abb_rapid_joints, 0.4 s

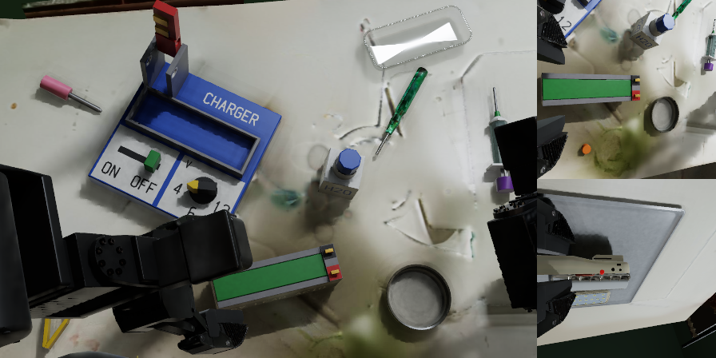R joints -55 -63 95 -102 -97 32 -88, 379 -484 41, 39 -75 -53, -3 -59 81, 28. L joints -39 44 -68 -133 48 65 -2, 277 -21 71, 13 -56 -82, -98 -21 0, 59. Camera 139 7 857, 31 -8 -95, -2 -100 8
T_ROB_R: MoveAbsJ [-54.7,-62.9,95.3,-102.4,-96.9,31.7,-87.7], vmax, fine, tool0;
T_ROB_R: g_MoveTo 27.9;
T_ROB_L: MoveAbsJ [-39.4,44.1,-67.6,-132.9,47.5,65.3,-1.6], vmax, fine, tool0;
T_ROB_L: g_MoveTo 58.7;

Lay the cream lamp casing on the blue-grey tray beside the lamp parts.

T_ROB_R: MoveAbsJ [-55.4,-62.2,95.9,-103.2,-98.0,31.5,-89.3], vmax, fine, tool0;
T_ROB_R: g_MoveTo 31.6;
T_ROB_L: MoveAbsJ [-38.8,43.8,-68.2,-131.8,46.8,64.1,-1.6], vmax, fine, tool0;
T_ROB_L: g_MoveTo 59.8;
